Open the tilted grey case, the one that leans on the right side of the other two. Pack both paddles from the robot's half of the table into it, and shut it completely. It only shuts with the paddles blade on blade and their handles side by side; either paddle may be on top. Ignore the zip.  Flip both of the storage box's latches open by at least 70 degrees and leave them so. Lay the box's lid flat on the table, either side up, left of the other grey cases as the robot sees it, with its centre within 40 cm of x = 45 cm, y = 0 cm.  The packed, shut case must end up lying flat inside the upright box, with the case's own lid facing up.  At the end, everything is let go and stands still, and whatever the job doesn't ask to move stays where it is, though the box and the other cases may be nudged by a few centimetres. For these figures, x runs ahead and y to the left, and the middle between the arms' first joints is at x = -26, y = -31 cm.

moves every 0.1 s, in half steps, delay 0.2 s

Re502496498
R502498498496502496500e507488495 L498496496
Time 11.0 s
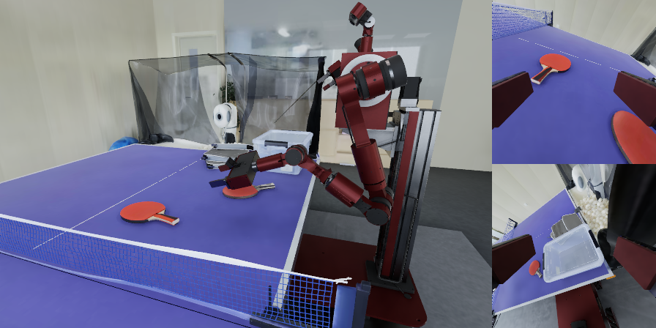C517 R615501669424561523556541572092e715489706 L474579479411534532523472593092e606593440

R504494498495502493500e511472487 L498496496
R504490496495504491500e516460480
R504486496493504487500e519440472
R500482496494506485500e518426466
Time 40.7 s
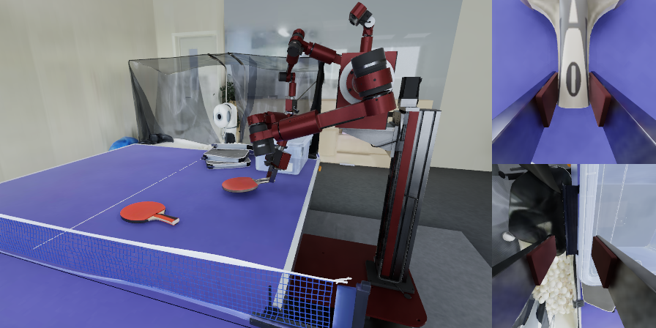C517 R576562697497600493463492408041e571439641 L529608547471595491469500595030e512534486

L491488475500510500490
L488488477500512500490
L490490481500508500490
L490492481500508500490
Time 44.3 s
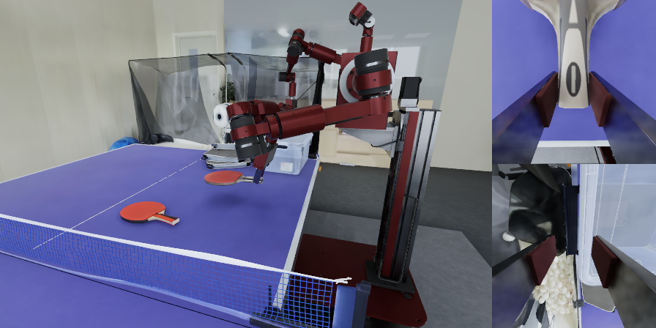C517 R576562697497600493463492408041e571439641 L513592503472596510533500594030e499520426

L490492479500508500490
L489492475500510500490
L491490475500510500490
L491490475500510500490
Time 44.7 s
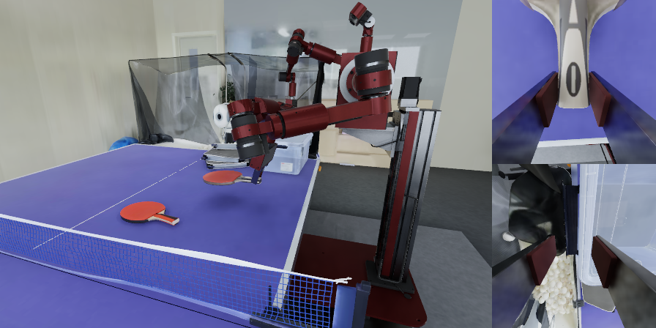C517 R576562697497600493463492408041e571439641 L511591499473596511539500592030e500518419

L489492475500510500490
L489492475500508500490e517502456
L492494483e513508471
L494494483500506500490
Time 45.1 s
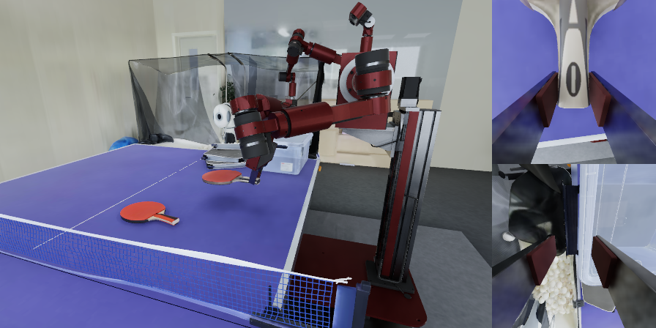C517 R576562697497600493463492408041e571439641 L509589494474596513546500589030e503516410

L492492479500510500490
L491492475500510500490
L489492475500510500490
L489492475500510500490
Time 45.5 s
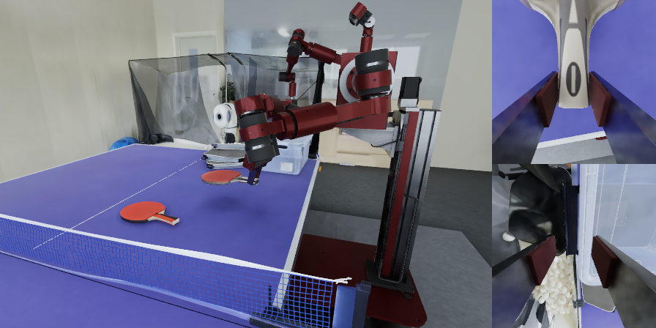C517 R576562697497600493463492408041e571439641 L507588489475596514551500586030e506515403

L489490475500508500490
L491490475500508500490
L494494483502506500490e519506472
L486470466502510500490e531488451
